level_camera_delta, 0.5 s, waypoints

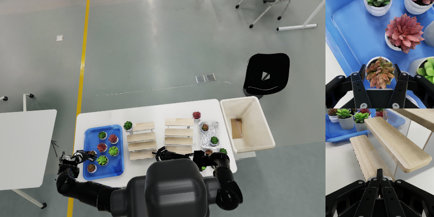R -80 1287 238, -83 49 28, 32 0 95, 0. L -532 1314 239, 14 94 32, 92 0 -40, 59. Camera 1356, -1 91 41, 100 1 0

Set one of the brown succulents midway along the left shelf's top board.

R501502498499500499500 L530421500499506500489
